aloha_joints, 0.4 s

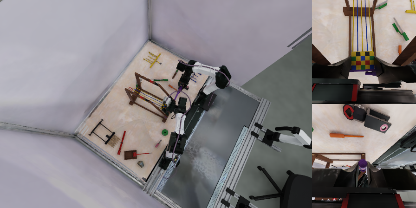R joints -4 79 54 -67 -17 81, 208 -233 108, -4 31 -95, -100 -9 1, 24. L joints -72 101 68 -29 -55 -61, 240 -18 114, 85 2 -52, 4 -100 4, 72. Camera 128 300 1298, 15 -24 -96, -84 -54 1
[-1.250, 1.771, 1.182, -0.510, -0.955, -1.063, 0.81, -0.062, 1.379, 0.943, -1.176, -0.290, 1.417, 0.27]

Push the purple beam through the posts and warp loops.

[-1.250, 1.771, 1.182, -0.510, -0.955, -1.063, 0.35, -0.014, 1.368, 0.932, -1.161, -0.294, 1.471, 0.00]
